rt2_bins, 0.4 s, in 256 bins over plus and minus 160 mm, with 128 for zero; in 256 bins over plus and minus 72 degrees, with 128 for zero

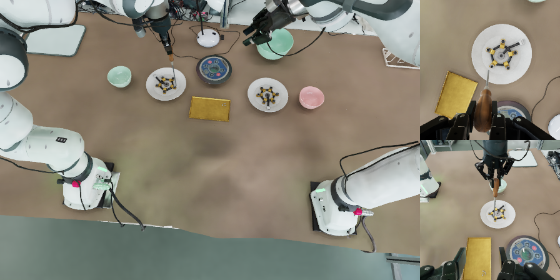R 452 -86 419, -2 71 -71, 100 2 0, 49. L 480 216 301, 1 -8 -100, 92 38 -2, 24. Camera -230 -12 1044, 40 3 -92, 9 -100 1

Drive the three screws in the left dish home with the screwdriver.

0 128 128 128 128 128 128 115 128 128 126 128 128 128 255
